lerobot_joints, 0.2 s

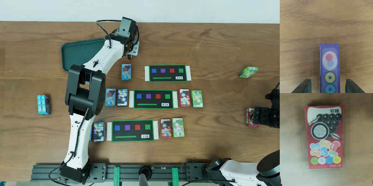R joints -49 91 57 -45 -3 -37, 205 -479 80, 16 -11 -98, -23 -97 7, 80. L joints -19 141 113 -31 -1 -4, 569 68 47, 51 -14 -85, -22 -97 2, 30. Camera 65 32 799, 33 -1 -94, 0 -100 1
{"right_j1.pos": -49.3, "right_j2.pos": 91.1, "right_j3.pos": 56.9, "right_j4.pos": -45.2, "right_j5.pos": -3.0, "right_j6.pos": -36.6, "right_grip.pos": 88, "left_j1.pos": -19.2, "left_j2.pos": 140.9, "left_j3.pos": 113.4, "left_j4.pos": -31.5, "left_j5.pos": -0.9, "left_j6.pos": -4.5, "left_grip.pos": 33}

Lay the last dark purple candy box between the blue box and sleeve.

{"right_j1.pos": -49.3, "right_j2.pos": 91.1, "right_j3.pos": 56.9, "right_j4.pos": -45.2, "right_j5.pos": -3.0, "right_j6.pos": -36.6, "right_grip.pos": 88, "left_j1.pos": -19.3, "left_j2.pos": 142.2, "left_j3.pos": 114.0, "left_j4.pos": -32.0, "left_j5.pos": -0.8, "left_j6.pos": -4.7, "left_grip.pos": 30}
